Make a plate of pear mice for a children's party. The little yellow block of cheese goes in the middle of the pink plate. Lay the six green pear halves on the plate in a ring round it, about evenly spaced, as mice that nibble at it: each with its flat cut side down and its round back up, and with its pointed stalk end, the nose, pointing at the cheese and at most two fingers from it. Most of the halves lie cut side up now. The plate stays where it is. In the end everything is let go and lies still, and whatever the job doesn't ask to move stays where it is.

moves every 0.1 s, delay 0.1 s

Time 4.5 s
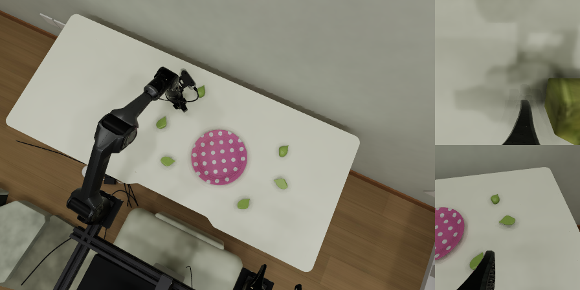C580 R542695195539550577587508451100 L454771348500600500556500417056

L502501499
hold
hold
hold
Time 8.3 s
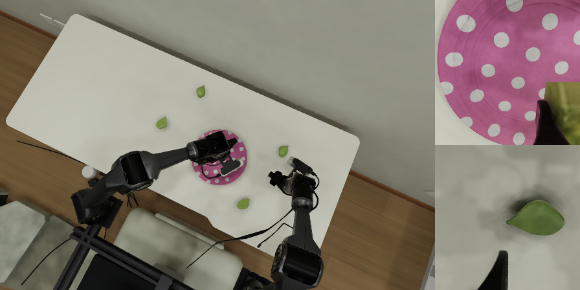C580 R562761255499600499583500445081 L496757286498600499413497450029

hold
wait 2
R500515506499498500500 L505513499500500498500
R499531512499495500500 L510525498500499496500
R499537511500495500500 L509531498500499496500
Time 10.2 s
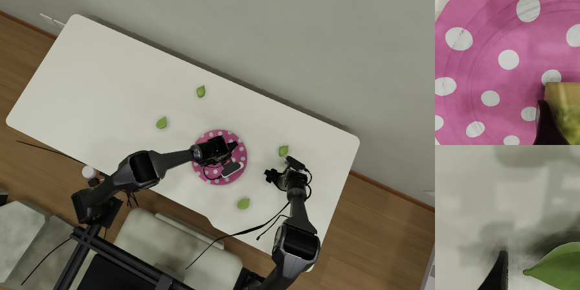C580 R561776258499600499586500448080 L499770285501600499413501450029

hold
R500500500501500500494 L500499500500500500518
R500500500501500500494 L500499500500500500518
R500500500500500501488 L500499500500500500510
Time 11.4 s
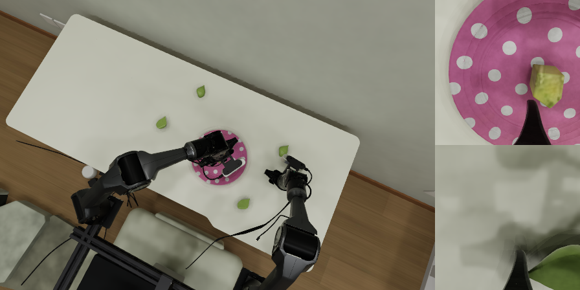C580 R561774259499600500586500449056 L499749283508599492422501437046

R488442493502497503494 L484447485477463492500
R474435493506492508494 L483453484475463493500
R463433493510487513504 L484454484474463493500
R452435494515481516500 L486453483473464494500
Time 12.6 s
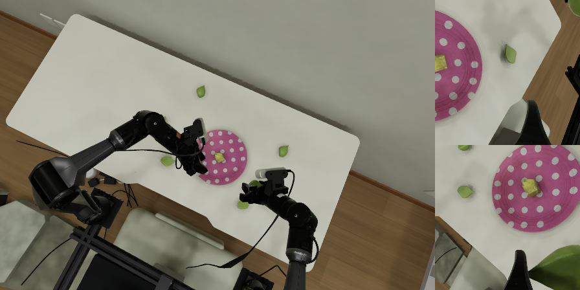C580 R517709258446571545584546529056 L484700270566561456524427436046

R446438496535475510500 L486449484466475492500
R446438496536476510500 L486448484465477491500
R447439495536477510500 L486447484464479491500
R450441494535479511500 L486449485465482491500
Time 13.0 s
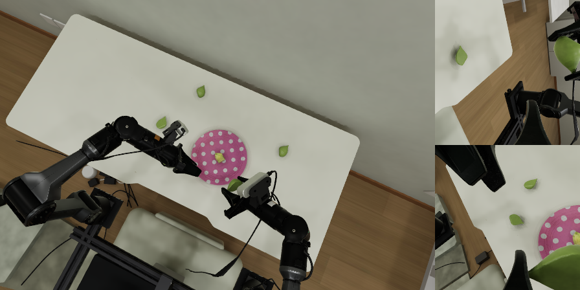C580 R501691258429548551569537562056 L480687266581541458531409471046

R453444494533480511500 L486452486467485490500
R460452494529484510500 L488459487472489491500
R466457495525486509500 L489464489475492491500
R475465497520490507500 L491471491481495493500
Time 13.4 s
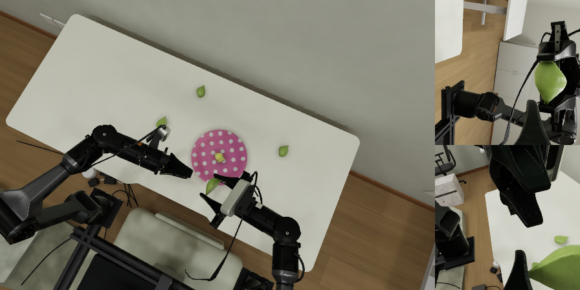C580 R486673257415521548551517584056 L476673261591517463523403512046

R481472498516492506500 L492476493485497494500
R489483500509495504500 L495484495492499496500
R494491500504497502500 L497491497496500497500
R497495501 L498495498
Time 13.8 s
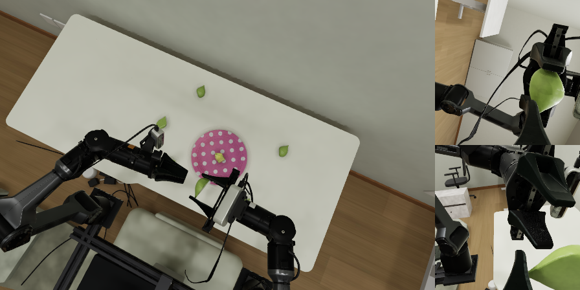C580 R482668256412514546547510588056 L475669260593511465519404522046

R498497501 L498496498
R498497501 L498496498
R498497501 L498496498
R498498500 L498497498
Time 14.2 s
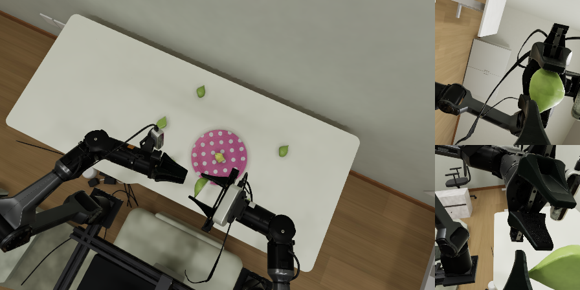C580 R482668257412513545546509588056 L475668260593510464519404523046

L498498498
hold
hold
hold
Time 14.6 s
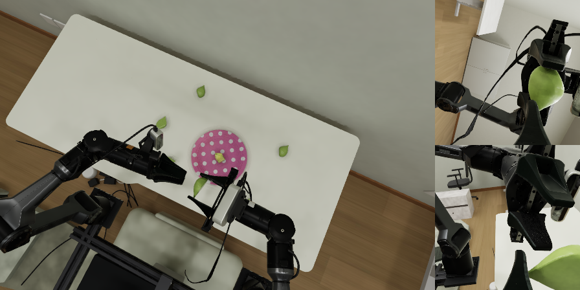C580 R481668257411513545546510588056 L474668259593509464518404522046

hold
L514502493500506500512
L528505485499512499512
L531504485499512499505
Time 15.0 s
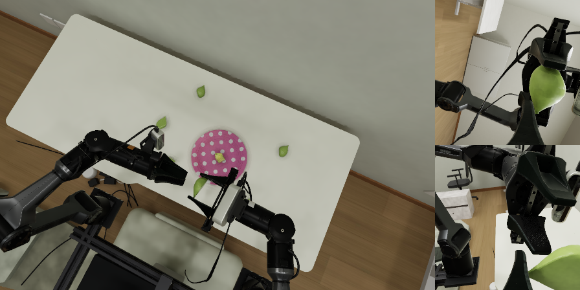C580 R481668257411513544546510588056 L479668257590509457519404521057

L527504488498510499500
L516501493499505499500
L509501497
L505500499
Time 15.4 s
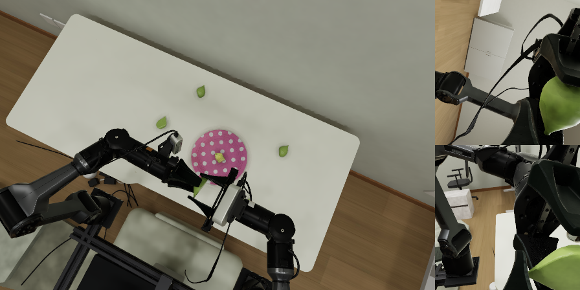C580 R481668257411513544546510588056 L483669254587507452519404521057

L504501501
L504501501
L504501501
L503501501
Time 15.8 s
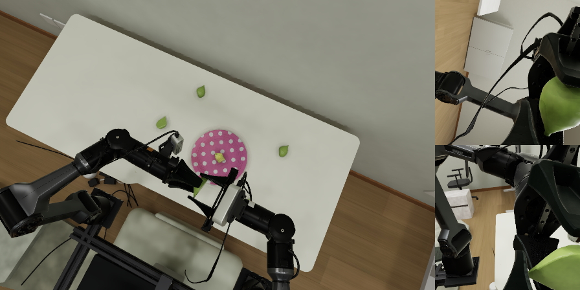C580 R481668257411513544546510588056 L484669254587507452520404521057

L502501501
hold
hold
hold
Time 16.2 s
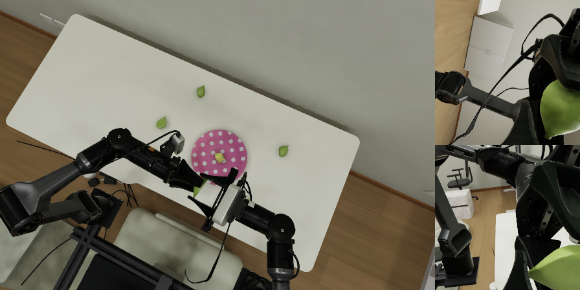C580 R481668257411513544546510588056 L484669254587507451520404521057

L500500500500500500494
L500500500500500500494
L500500500500500500488
L500500500500500500488
L500500500500500500488
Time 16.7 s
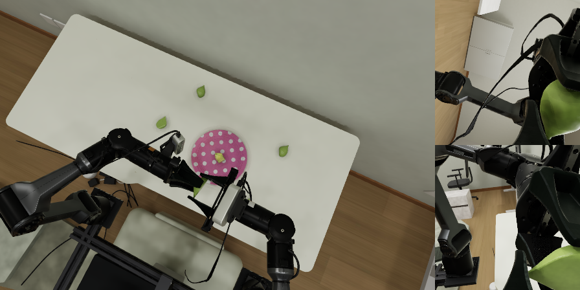C580 R481668257411513544546510588056 L484669254587507451520404521040

L500500500500500500488
L500500500500500500488
L500501500500500500488
L500501500500500501488
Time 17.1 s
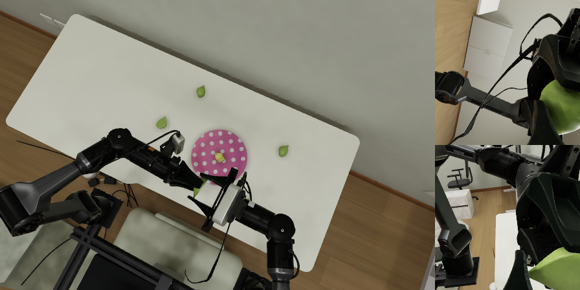C580 R481668257411513544546510588056 L484669254587507451519404522034

L500501500500500501494
L500501500500500501494
R501500500500500500527 L500501500500500501494
R500500500500500500527 L500501500500500500504
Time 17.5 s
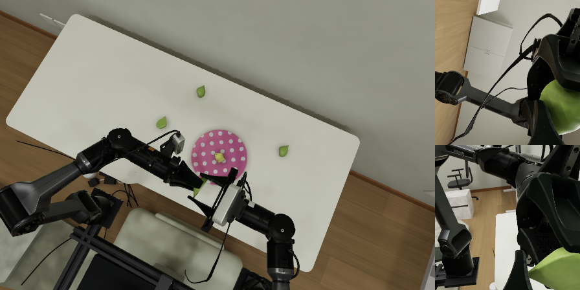C580 R481668257411513544546510588073 L484669254587507452519404521034

R500500500500500500516
hold
R511499495500504499500 L490501507501496502500
R522497490500508498500 L479502514502492504500
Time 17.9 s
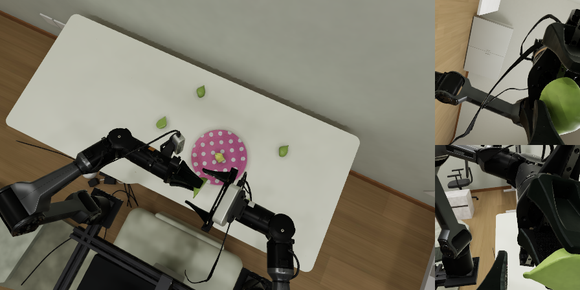C580 R482667256412513545546510588081 L484669254587507452520404521034

R535510484495513494500 L482520522502492515500
R542523480489517489500 L490536526501494524500
R538547483479517485500 L502552528501497533500
R532565488473516482500 L510561531501499537500
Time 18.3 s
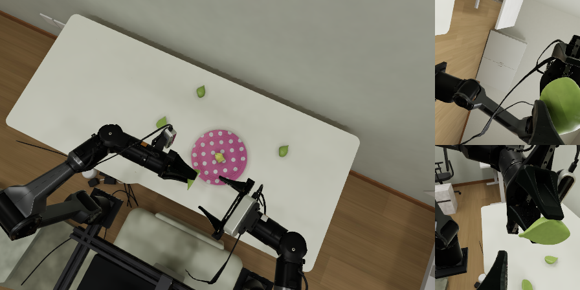C580 R494672251421525556559511580081 L480678262586528457539411521034

R529577492469515480500 L514567533503499539500
R530580493469515478500 L515569531504498539500
R530580493470514477500 L516570531507496538500
R530582493470512477500 L516570532510495538500
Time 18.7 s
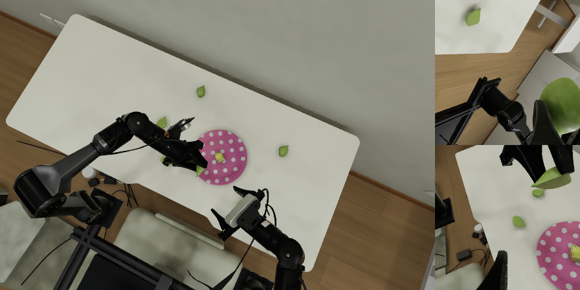C580 R503701247440564549574521564081 L486704272561568459578440516034

R531585493471510476500 L517570533514493536500
R532585492472509474500 L516569534517492534500
R532584491474506473500 L516569535521491531500
R532583491476505472500 L517569537523490529500
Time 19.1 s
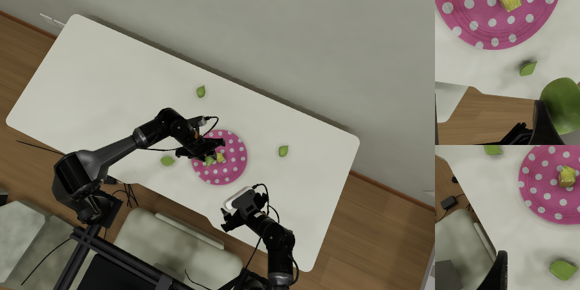C580 R511725244461587529583520552081 L490725281534591475594469513034

R531579492480502473500 L517566537525489526500
R530574493483500474500 L516564536527489522500
R526563495487498479500 L514554532525490517500
R522554496490497482500 L513545528523492512500
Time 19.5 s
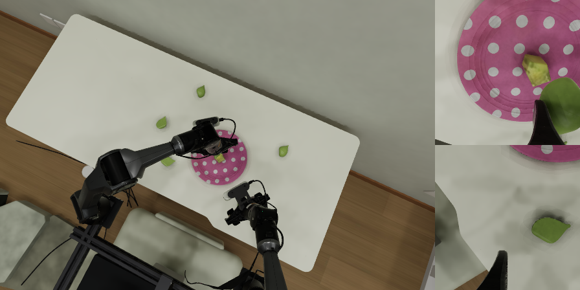C580 R520751240487599506587509549081 L495748290507600503598493516034

R517540498494498487500 L511532523519494508500
R513530499497498490500 L509523519515496505500
R508517501500499494500 L506511512510497502500
R504508502501499497500 L503503508505498500500
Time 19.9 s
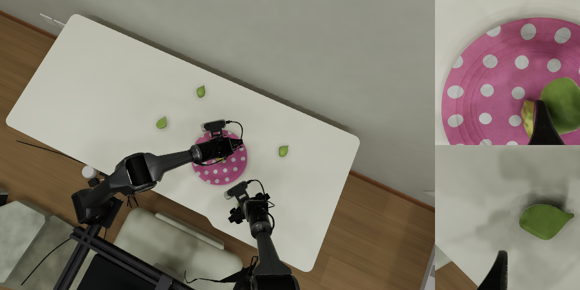C580 R524762238498600498586503551081 L498758296497598521598499519034

R502503502 L502498505503499499500
R501502501 L502496504
R501502502 L502497503
R501502502 L502497503
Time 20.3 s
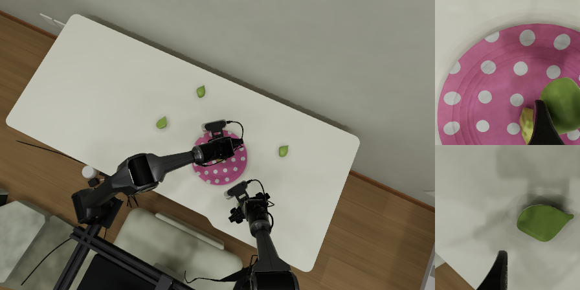C580 R525762238499600498586502551081 L498758296497597522598499520034

R501501501 L502497502
L501497501
L501498501
hold
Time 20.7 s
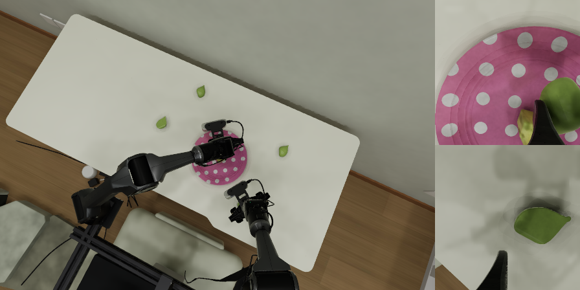C580 R525762239499600499586501552081 L498758297497597523598498520034

hold
hold
R495513505500496500500 L500511508
R489526510500493500500 L500524517500500501500
R490532511500493500500 L499532517
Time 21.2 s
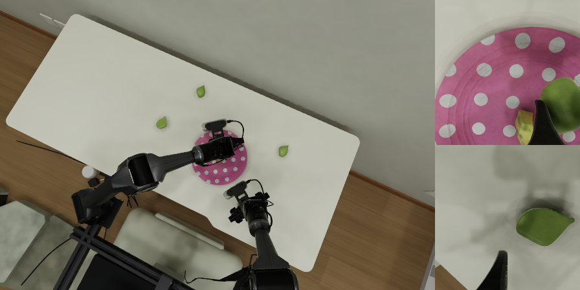C580 R523766239500600497584502554081 L500760298499597524598497520034

R493531511501495500500 L497536512
R498523509502497500500 L496529508
R499516508502498500500 L498522503
R500508507 L498513502
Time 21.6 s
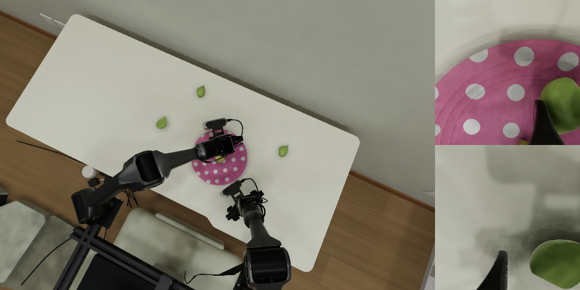C580 R522776240500600497582502557081 L499769301498597523598498520034

R500503506 L497508502
R500500506 L496506502
R500500506 L495506501
R500500505 L496505501
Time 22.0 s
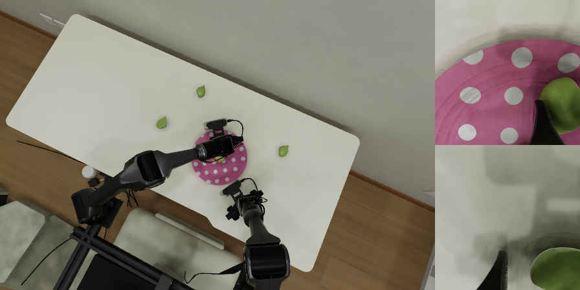C580 R522776241500600498582501557081 L499770301498597523598498520034

R500500504 L497504501
R500500502 L497503500
L498501500
hold
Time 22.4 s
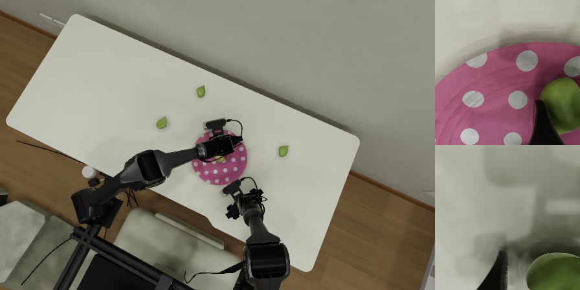C580 R522776241500600498582501557081 L498771301497597523598499520034

hold
hold
R500500500500500500494 L500499500501500500514
R500500500500500500494 L500499500501500500512
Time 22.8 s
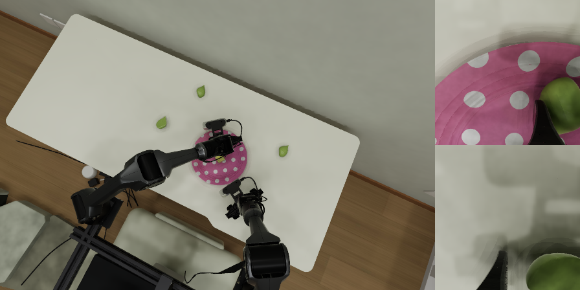C580 R522776241500600498582501557079 L498771301497597523598499520039

R500500500500500500488 L501499500500499500506
R500500500500500500488 L501499499
R500500500500500500488 L501489499
R500499499500500500488 L502479498
